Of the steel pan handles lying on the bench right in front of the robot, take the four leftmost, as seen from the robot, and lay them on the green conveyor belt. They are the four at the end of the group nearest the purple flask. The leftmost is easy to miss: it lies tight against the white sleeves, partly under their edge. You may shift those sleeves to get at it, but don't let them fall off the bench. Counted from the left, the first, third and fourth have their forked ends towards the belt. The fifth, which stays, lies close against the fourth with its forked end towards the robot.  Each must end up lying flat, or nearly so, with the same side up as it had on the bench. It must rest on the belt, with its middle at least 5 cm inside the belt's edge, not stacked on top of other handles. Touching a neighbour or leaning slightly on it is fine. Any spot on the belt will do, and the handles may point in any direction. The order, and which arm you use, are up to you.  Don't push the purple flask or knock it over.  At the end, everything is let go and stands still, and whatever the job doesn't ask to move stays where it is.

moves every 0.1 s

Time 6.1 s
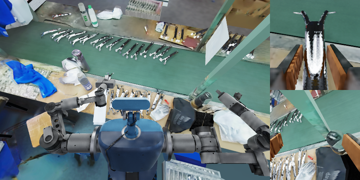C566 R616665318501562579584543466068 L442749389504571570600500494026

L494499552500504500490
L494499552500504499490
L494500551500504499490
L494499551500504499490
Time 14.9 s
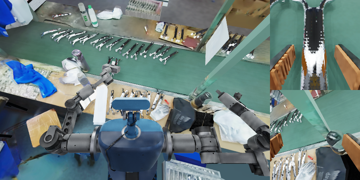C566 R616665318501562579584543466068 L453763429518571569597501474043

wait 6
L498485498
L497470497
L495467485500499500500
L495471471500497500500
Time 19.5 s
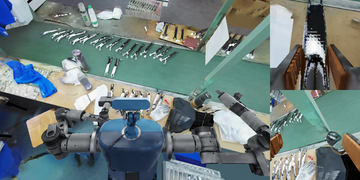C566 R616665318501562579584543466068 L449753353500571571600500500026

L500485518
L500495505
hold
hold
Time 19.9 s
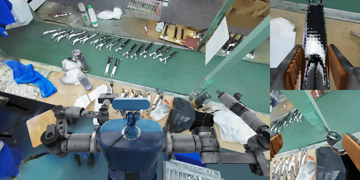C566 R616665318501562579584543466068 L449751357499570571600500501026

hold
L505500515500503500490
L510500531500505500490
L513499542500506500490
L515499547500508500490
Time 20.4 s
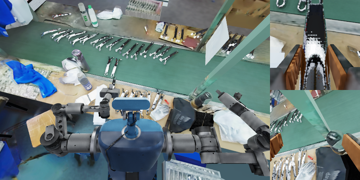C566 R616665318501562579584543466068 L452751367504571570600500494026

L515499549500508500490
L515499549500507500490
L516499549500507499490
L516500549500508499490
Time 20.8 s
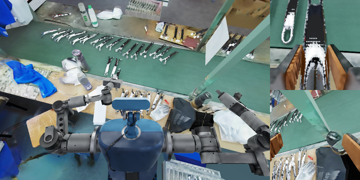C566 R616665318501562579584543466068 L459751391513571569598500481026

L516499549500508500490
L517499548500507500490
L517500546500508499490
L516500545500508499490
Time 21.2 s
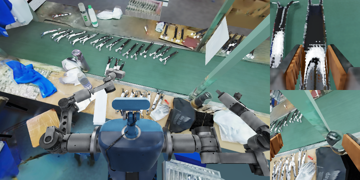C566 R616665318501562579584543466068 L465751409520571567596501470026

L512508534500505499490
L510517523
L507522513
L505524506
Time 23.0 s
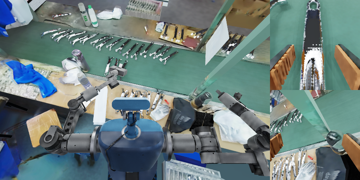C566 R616665318501562579584543466068 L470759421524571566594500465044

L497468484
L498471471
L499485459
L502497451500499501500
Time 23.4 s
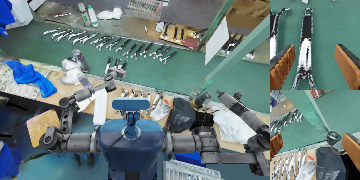C566 R616665318501562579584543466068 L470749407524570567594500466044

L503503447500499501494
L503503447501499500494
L503503447
L504502447
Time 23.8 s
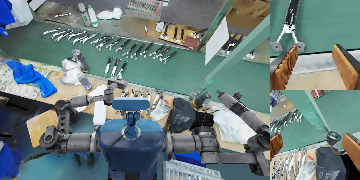C566 R616665318501562579584543466068 L472751384523570568595500467039

L504502447500500501495
L504502447500500501496
L504502456
L504502464
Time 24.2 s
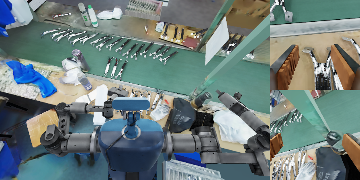C566 R616665318501562579584543466068 L473752364522570568595501468035

L502501480
L501500494
hold
hold
L499509497500498499500
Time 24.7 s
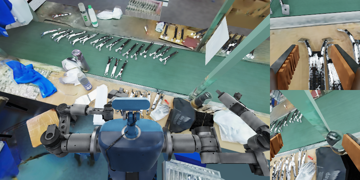C566 R616665318501562579584543466068 L473753360523570567595500468035

L498517493500497499500
L499519494
L500517498
L497510500500499500500
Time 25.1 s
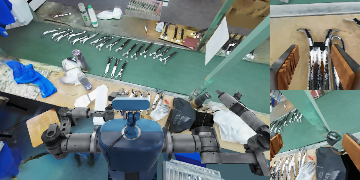C566 R616665318501562579584543466068 L472759359521570568596500471035

L495504501500498501500
L492501502500496501500
L491500501500494500500
L491501501500493500500
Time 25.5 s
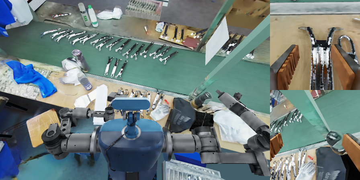C566 R616665318501562579584543466068 L469760360516570570597500477035

L491501501500494500500
L494500501
hold
hold
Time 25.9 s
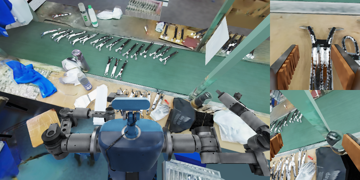C566 R616665318501562579584543466068 L468760360514570570598500481035

hold
L499504492499502500500
L499507484500504500500
L498508481500503500500
L498506482500502500500
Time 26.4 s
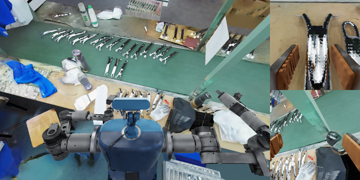C566 R616665318501562579584543466068 L467762354516570569597500477035

L499504483
L498504484
L500502491500500500490
L502501498500500500490
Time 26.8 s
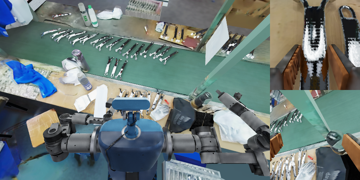C566 R616665318501562579584543466068 L466764349517570569597500477029

L502500500500500500481
L501499500500500500483
L500500500500500500484
L500500500500500500484
hold
L500492501
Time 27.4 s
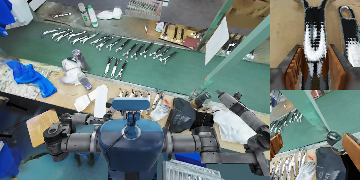C566 R616665318501562579584543466068 L466764349516571569597500477026

L501485502
L501480506
L502478508
L503478513
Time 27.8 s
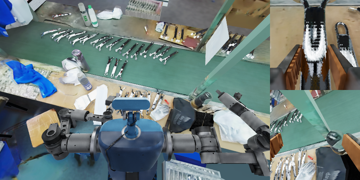C566 R616665318501562579584543466068 L467757351516571569597500477026

L504478516
L502486510
L500496503
hold
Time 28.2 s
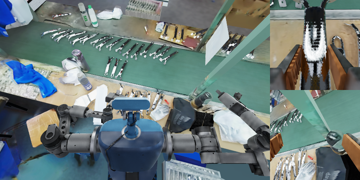C566 R616665318501562579584543466068 L468751355516570569597501477026

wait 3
L505499518500501500490
L510499536500503500490
L512499548500504500490
L513500553500504500490
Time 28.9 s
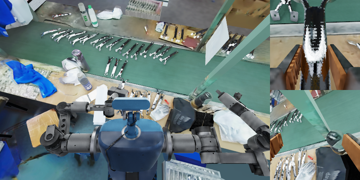C566 R616665318501562579584543466068 L471751367519571568596500473026

L514499555500504500490
L514499555500505499490
L515499555500505499490
L515499555500504500490
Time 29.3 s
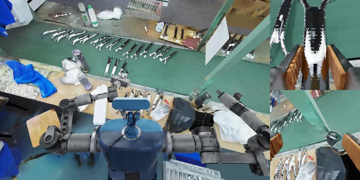C566 R616665318501562579584543466068 L478751394524571566594500465026

L515499554500504500490
L515499553500504499490
L513506543500503499490
L512513533500502499490
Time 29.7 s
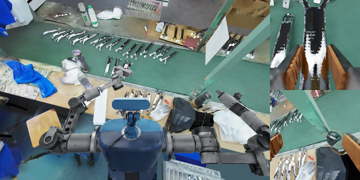C566 R616665318501562579584543466068 L482751413527570566592501461026

L509521520
L506527510
L504523503
L503517500
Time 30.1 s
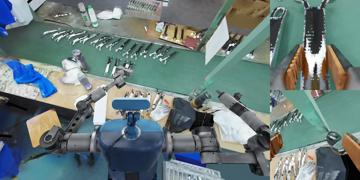C566 R616665318501562579584543466068 L484761420528570565592500461026

L501508499500500500518
L500502499500500500518
L500500500500500500508
hold
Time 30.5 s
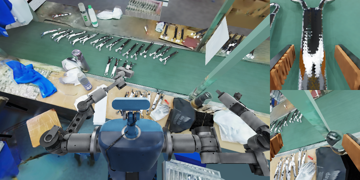C566 R616665318501562579584543466068 L486763419529570565591500459043

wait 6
L498484498
L496468497
L486462489500500500506
L478463480500499500506
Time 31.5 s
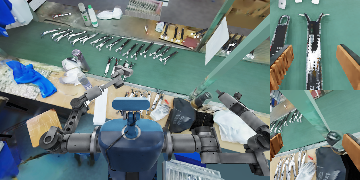C566 R616665318501562579584543466068 L483751415529571565592499460048

L468470473501498501509
L463477466500497501507
L461479464500497501509
L462479464501497500507
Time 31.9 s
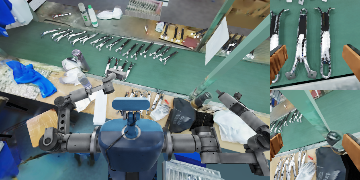C566 R616665318501562579584543466068 L469741400526571566593500463062

L467482469501498500506
L473485474500498501505
L485492487
L496498497
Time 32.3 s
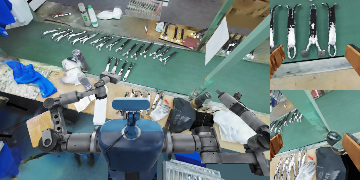C566 R616665318501562579584543466068 L460736391524571566594501465067

hold
hold
hold
hold
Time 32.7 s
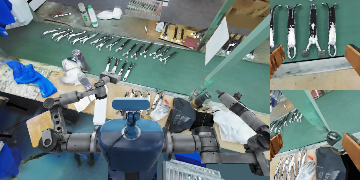C566 R616665318501562579584543466068 L460736391524571566594501465067

hold
hold
hold
hold
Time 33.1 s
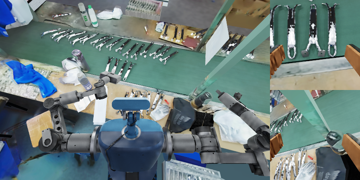C566 R616665318501562579584543466068 L460736391524571566594501465067

hold
hold
hold
hold
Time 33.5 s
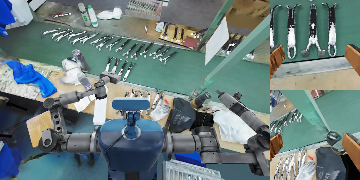C566 R616665318501562579584543466068 L460736391524571566594501465067

done
